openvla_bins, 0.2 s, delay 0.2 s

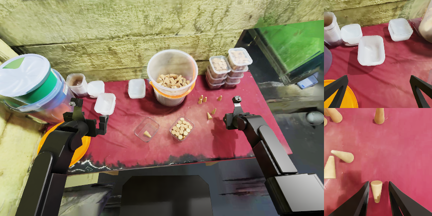R 319 54 696, -5 -2 100, 99 -10 5, 31. L -265 31 567, 10 -38 92, 99 12 -6, 98. Base. Camera 654, 0 -49 -87

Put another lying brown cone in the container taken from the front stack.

128 129 128 127 128 128 35 128 128 128 128 128 128 255 128 128 128
